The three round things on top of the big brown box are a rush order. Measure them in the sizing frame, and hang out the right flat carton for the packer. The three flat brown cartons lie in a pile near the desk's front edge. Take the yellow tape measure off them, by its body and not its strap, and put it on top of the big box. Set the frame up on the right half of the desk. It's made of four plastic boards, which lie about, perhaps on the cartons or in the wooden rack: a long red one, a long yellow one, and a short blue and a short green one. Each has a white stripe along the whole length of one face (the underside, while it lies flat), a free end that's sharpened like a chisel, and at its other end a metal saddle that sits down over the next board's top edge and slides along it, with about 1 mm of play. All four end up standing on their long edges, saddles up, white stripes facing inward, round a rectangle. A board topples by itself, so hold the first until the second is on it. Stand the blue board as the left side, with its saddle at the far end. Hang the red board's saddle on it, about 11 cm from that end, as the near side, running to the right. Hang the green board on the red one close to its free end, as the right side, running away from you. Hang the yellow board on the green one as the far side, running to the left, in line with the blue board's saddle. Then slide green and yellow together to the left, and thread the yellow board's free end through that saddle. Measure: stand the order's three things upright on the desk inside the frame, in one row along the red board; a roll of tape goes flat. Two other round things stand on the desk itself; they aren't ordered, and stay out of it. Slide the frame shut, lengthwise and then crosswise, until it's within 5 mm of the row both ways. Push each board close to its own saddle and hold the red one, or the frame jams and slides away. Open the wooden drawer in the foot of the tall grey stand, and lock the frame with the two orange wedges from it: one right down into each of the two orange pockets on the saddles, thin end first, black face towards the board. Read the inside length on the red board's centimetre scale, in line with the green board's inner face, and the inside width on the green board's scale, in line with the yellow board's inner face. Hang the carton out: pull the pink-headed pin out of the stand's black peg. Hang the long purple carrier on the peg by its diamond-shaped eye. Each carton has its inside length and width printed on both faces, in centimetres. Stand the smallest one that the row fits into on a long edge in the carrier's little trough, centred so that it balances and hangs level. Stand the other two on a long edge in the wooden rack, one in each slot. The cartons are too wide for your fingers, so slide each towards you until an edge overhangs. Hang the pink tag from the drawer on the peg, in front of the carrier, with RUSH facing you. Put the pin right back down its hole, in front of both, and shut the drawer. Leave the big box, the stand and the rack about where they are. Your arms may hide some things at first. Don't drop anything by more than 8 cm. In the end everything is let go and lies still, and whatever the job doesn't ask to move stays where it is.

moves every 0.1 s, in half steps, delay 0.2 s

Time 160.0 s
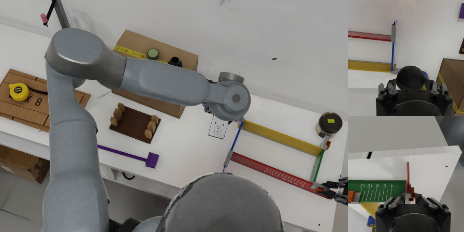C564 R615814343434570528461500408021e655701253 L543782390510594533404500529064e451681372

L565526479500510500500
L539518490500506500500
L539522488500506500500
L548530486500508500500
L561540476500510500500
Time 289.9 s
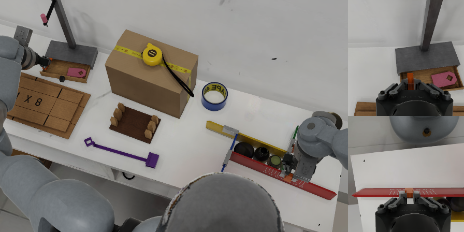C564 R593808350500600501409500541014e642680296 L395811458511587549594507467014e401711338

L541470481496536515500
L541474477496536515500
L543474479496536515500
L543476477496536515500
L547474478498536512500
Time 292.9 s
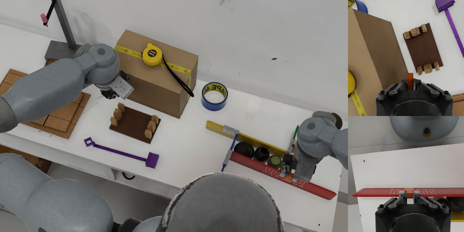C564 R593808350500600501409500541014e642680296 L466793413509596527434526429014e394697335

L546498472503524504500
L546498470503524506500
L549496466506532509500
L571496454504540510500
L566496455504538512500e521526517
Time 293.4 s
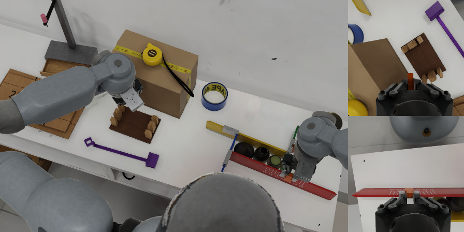C564 R593808350500600501409500541014e642680296 L475793407508595529419523447014e397699337

L566494457506538509500e521526519
L566496455506538509500
R500500500500500500517 L562494459506538509500
R500500500500500500517 L564492459504538510500
R500500500500500500514 L559492464506538509500
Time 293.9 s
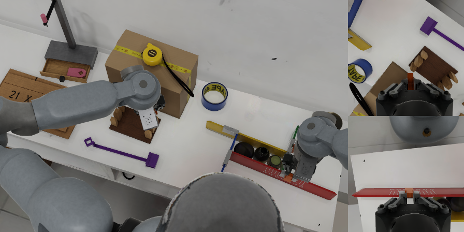C564 R593808350500600501409500541015e642679296 L491792397508595531404516478014e402704343

R500500500500500500505 L563492463506538509500
R498470500 L561492464506538511500
R498440500 L563490465508538509500
R484426515501506504500 L552492471505534507500
R469432523499512508500 L544492474505530507500
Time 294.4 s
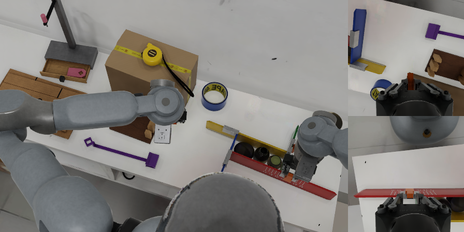C564 R593805349501600500409500541029e642678296 L506790389510594533401506512014e411708349

R468440526500514510500e501492496 L538492482505524507500e531490525
R462444530500516510500e500500500 L541494479503524506500e531486527
R457448533498520512500 L540492483505526505500
R453452534498518512500 L540494483505526505500
R454458538498520512500 L541494481505526507500
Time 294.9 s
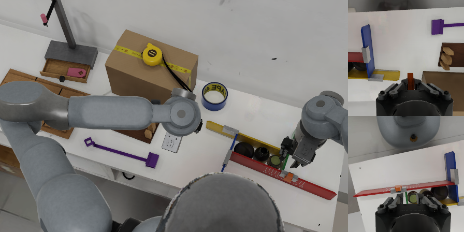C564 R585790354492600499415494552029e642674295 L517788384512593534407499536014e419708356

R448462541498522512500 L542492483505526507500e539484528
R450466541498520511500 L540492483505524505500e537474528
R447466537498518511500e489516520 L537492488505524505500
R445464537500518512500e489520518 L538494486505526507500
R441464536498518514500 L540494487505524507500
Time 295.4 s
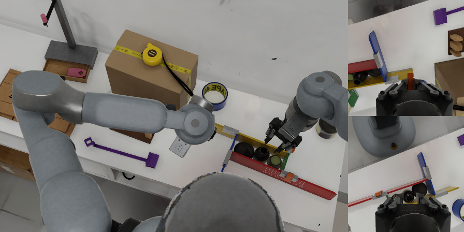C564 R572780363482598498427487567029e639673300 L527786380515592535418492556014e427705361

R447458533498518511500 L539492488505524507500e543466525
R456458529499514508500 L535494490505522505500e539454526
R463460524501510508500 L527494493505518505500
R473468519499510506500 L521498492505514503500
R482478513499506504500 L515496495502510502500
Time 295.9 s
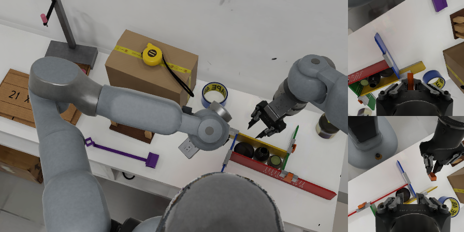C564 R559771370472596500439482578029e635675304 L537785377518592536432485571014e437700367

R484494511501504504500 L515498493503510504500e525456514
R483504507501504504500 L519496495503512504500e533446517
R482508503501504504500 L520494497503512504500
R484506503 L512498498503510504500
R486504502500502502500 L513500494502508502500
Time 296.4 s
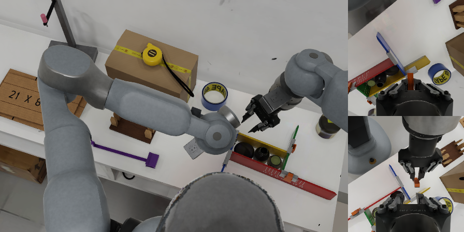C564 R555769373469595502445480581029e634675306 L542784375519591537440481578014e443693370

R486504502498502502500 L511500494500508502500e521462507
R488504504499504504500 L511498494500508502500e524454508
R488504504e502516500 L511494502502506502500
R492502501 L506500497
hold
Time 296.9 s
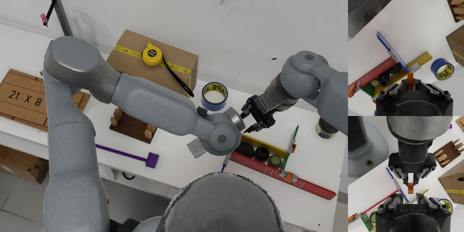C564 R552771374467594502447479582029e633677307 L545783374520591537446479581014e447687371

Le506484501
Le506484501
hold
hold
hold
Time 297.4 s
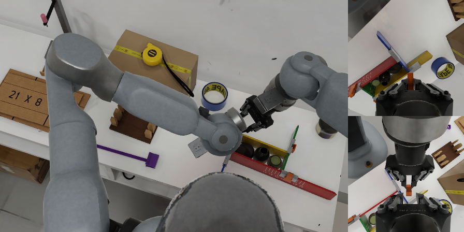C564 R551771374466594502447479582029e633679307 L546783374520591537447479582014e449685371

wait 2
R496512501
R494522501
R494522501
R496518499502500500500
R496516501
R495516497
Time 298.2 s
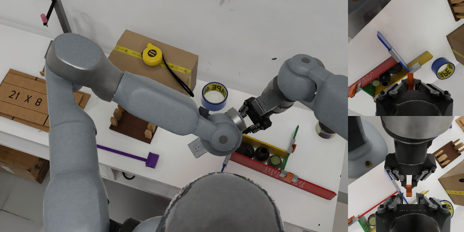C564 R550774374466594503447479582029e633680308 L546783374520591537447479582014e449685371

R496516499
R496512501
R496512501
R496514501
R496510499
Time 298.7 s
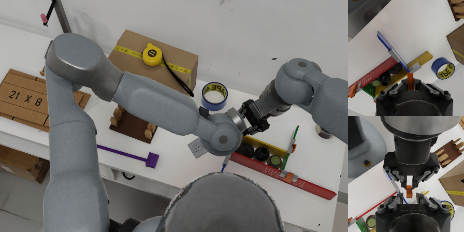C564 R549777374466594503447478582029e633681308 L546783374520591537447479582014e449685371

R498506498
hold
R498502500500500500470
R500502500500500498470
R500502500500500498481
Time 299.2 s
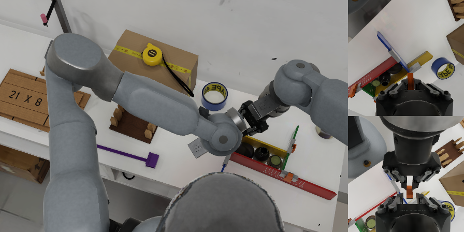C564 R549778374466594503447478582025e632682308 L546783374520591537447479582014e449685371

R500500500500500500487
R500500502500500500487
R500500502500500500487
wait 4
L502500500500502500514
L502500500500502500510
L500500500500500500507
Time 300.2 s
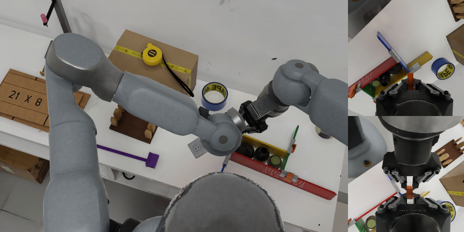C564 R549778374467594503447479582014e632682309 L545783374520591537447479582015e449685371

hold
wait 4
L493480493
L490460486
L478442489506494501516
L465438496509486503516e495444495
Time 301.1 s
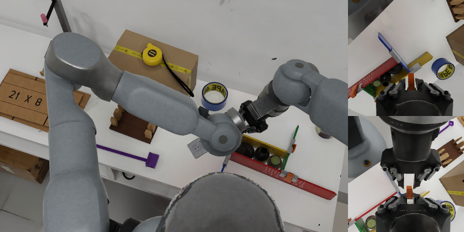C564 R549778374467594503447479582014e632682309 L545781373520591536447479582024e448683371

L477460498504490501512e501446496
R514504500506490497490 L469468511508488501500
R528508499511480494490 L448468517511480502500
R534510496513480492490 L446464517511480504500e492450491
R530508497511482492490 L445472521511482502500e490448487
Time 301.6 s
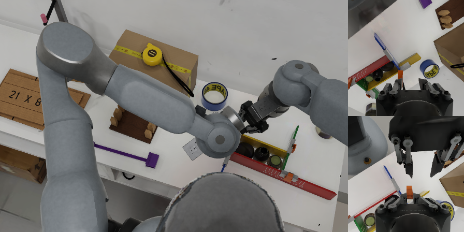C564 R550779374468595504443477579014e632682308 L537769374514589544438473574039e447673370

R526508496511480492490 L438478530514482500500
R528508499511480492490 L430484530512480500500
R518506497506488497490 L458492515506488501500e490464489
R516506499506488497490e509508490 L459494519506490501500e492458487
R520508501509482494490 L444492529510486500500
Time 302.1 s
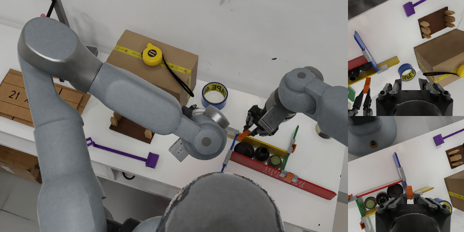C564 R557781374473596509429474565014e635680306 L523763379505584554427466560039e441666368

R520510497509480492490 L431494534512482498500
R514506498505488495490 L457498519506490499500
R512506498507486495490 L457500519506490499500e485466484
R516508501509482494490 L446496531510486496500e480460479
R518510497509480494490 L433494537512484498500
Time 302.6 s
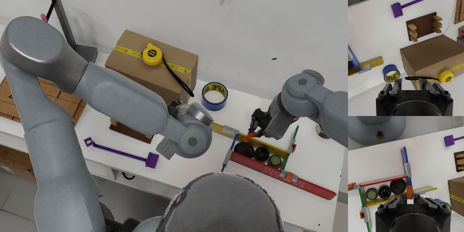C564 R562783374477596512419474552014e636680304 L510761386499580561420463548039e434661364

R514506498505488495490 L455500522506490499500
R512506498505488495490 L457498521506490497500
R514508502509480494490 L446494531509486494500e474476478
R518510497509478494490e514512484 L433496535511482494500e474474476
R513506496505488495490e510512488 L457494523508490499500
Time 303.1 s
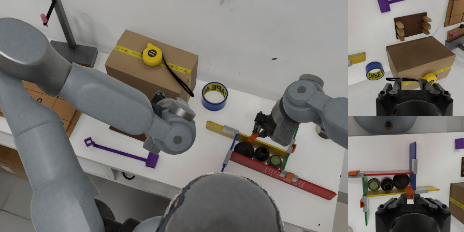C564 R565785374479596516411475537014e638680302 L498760394495574566414462535039e427657359

R510506498506488497490 L457498521506490497500
R514506502509482494490 L447490533511486494500
R520508499509480494490 L433492537511482494500e470490477
R511508494506486497490 L457494523508488497500e496476487
R513506496506486497490 L460490527510488496500
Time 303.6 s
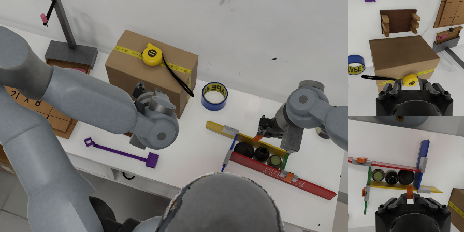C564 R569787375481596520405477520014e640681299 L485758402489569572409464521039e420655354

R518508497507482495490 L449486535511486494500
R524508498509480492490 L433486539513482494500
R513506496505488495490 L458490525508488497500e487490484
R515506495504488497490 L457490523508488497500e491486485
R522506498507480495490e504480489 L449480537513486494500
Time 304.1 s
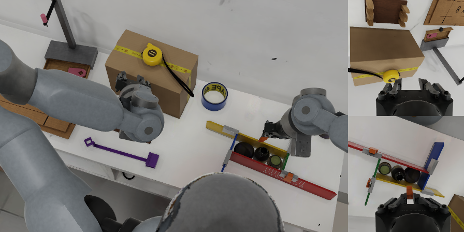C564 R573789374482595524402481503014e642681296 L472755409483562576406467507039e414654349

R530508497509480492490e506474487 L435484539515482491500
R520502497505488495490 L459490525509490494500
R520502497504488497490 L457490523510490496500e492490487
R526502500507480495490 L447484533513486494500e489490484
R534504498509478492490e504472489 L436482541515484493500
